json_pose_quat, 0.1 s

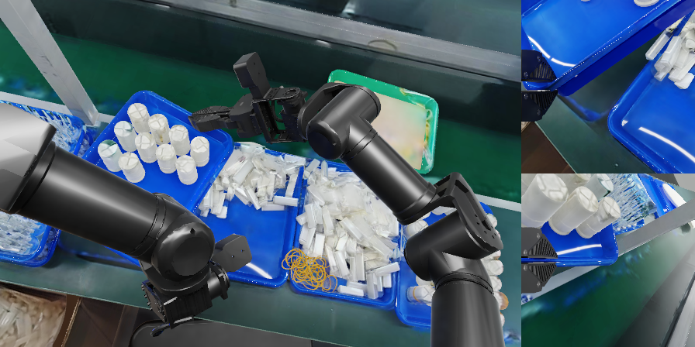R 563 66 152, 22 78 -59, 82 -47 -32, 4. L 259 139 150, 30 43 -85, -85 -29 -45, 9. Camera 163 16 907, 34 -11 -93, -4 -99 10
{"right": {"position": [0.563, 0.066, 0.152], "rotation": [0.342, -0.804, -0.383, -0.300], "gripper": 0.004}, "left": {"position": [0.259, 0.139, 0.150], "rotation": [0.273, -0.803, 0.529, -0.009], "gripper": 0.009}}

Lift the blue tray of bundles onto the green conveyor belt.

{"right": {"position": [0.568, 0.039, 0.156], "rotation": [0.326, -0.822, -0.342, -0.317], "gripper": 0.000}, "left": {"position": [0.272, 0.142, 0.154], "rotation": [0.272, -0.773, 0.573, -0.024], "gripper": 0.000}}
